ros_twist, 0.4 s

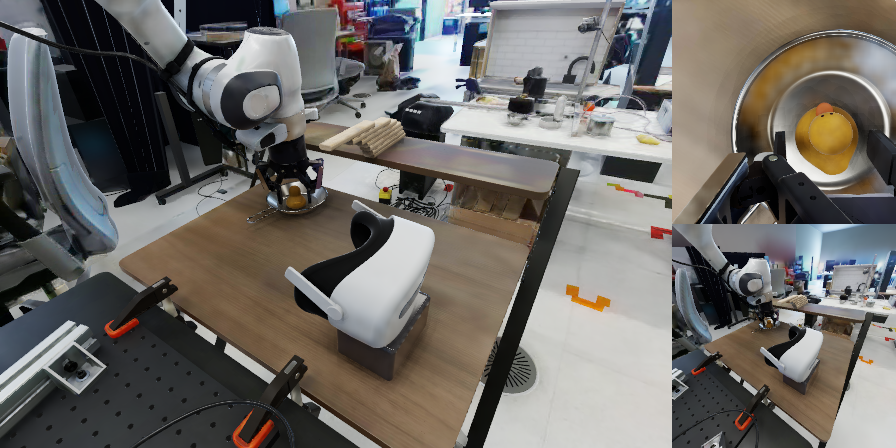R 685 188 18, 14 10 -98, 59 -81 0, 59. Camera 196 -318 404, 65 52 -55, 60 -80 -4

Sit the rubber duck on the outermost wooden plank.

twist: {linear: {x: 0.000, y: 0.000, z: 0.000}, angular: {x: 0.00, y: 0.00, z: 0.00}}
gripper: {position: 0.060}
